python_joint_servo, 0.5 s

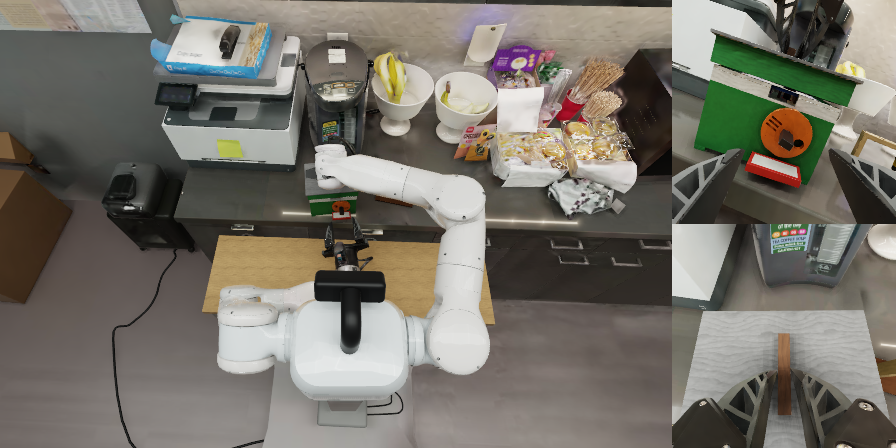R joints 14 -80 -13 -81 158 19 -69, 545 57 154, 53 4 -85, 11 -99 2, 10. L joints 61 -67 -3 -105 -29 -25 89, 420 18 58, 99 10 0, 10 -93 35, 70. Camera -162 16 1101, 49 2 -87, 3 -100 -1
right.servo_j([0.251, -1.395, -0.221, -1.414, 2.750, 0.338, -1.205])
right.gripper.move(0.010)
left.servo_j([1.069, -1.172, -0.058, -1.827, -0.513, -0.442, 1.559])
left.gripper.move(0.070)

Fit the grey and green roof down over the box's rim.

right.servo_j([0.246, -1.364, -0.219, -1.446, 2.742, 0.321, -1.185])
right.gripper.move(0.000)
